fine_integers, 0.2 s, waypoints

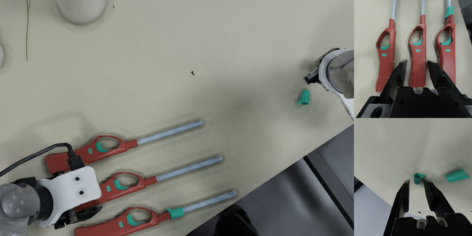R 254 -371 17, 29 -23 -93, -1 97 -24, 25. L 281 67 14, -13 -56 -82, -97 24 0, 43. Camera 157 -11 827, 19 -12 -97, -54 -84 0
25406,-37077,1733,-621,28306,-3420,2532,28068,6680,1439,16170,-20612,5121,4313

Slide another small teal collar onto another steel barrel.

25320,-36877,1605,-627,28343,-3318,101,27976,6663,1334,16114,-20668,5073,1670
